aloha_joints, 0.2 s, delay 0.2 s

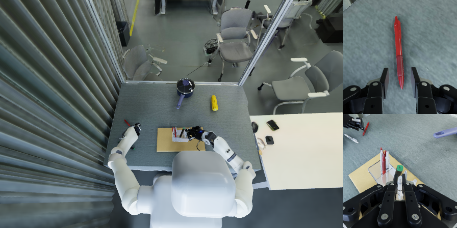R joints -30 -25 47 -93 44 -6 43, 446 -39 164, 47 64 -61, 76 -65 -9, 11. L joints -44 30 -65 -51 13 49 -10, 513 408 44, 47 37 -80, 65 -76 2, 34. Camera 2 47 1259, 47 3 -88, 3 -100 -2
[-0.772, 0.528, -1.133, -0.894, 0.227, 0.847, -0.169, 0.38, -0.527, -0.428, 0.821, -1.620, 0.762, -0.112, 0.759, 0.12]

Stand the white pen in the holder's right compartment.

[-0.809, 0.443, -1.132, -0.742, 0.236, 0.857, -0.192, 0.39, -0.521, -0.419, 0.829, -1.585, 0.775, -0.130, 0.727, 0.00]
